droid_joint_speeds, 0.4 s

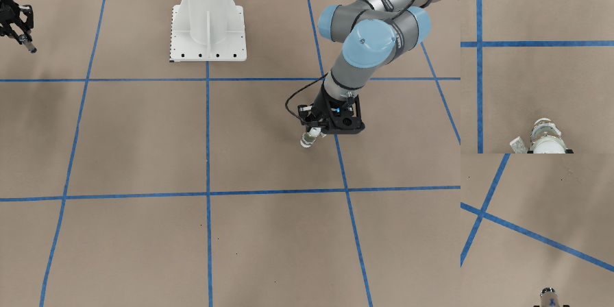R joints 3 -140 129 -35 92 64, 141 -545 121, 0 0 -100, 38 -93 0, 26. L joints -43 -113 -107 -88 -119 -57, 463 284 129, 0 0 -100, -1 -100 0, 34. Camera 841 5 812, -41 6 -91, 5 100 5

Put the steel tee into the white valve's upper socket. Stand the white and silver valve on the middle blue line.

[0.11, 0.09, 0.05, -0.14, 0.07, -0.08, 1.00, 0.02, -0.05, 0.01, 0.03, 0.01, -0.02, 1.00]
